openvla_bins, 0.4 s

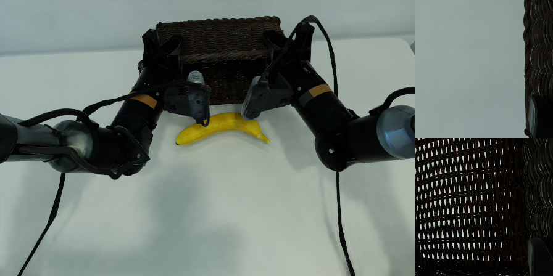R 109 -168 472, -36 -81 47, -2 -50 -87, 17. L -51 -163 475, 32 -83 46, 4 49 87, 14. Camera 512, -4 -50 -86

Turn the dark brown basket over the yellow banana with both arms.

127 126 124 129 129 126 79 127 125 122 132 126 130 70
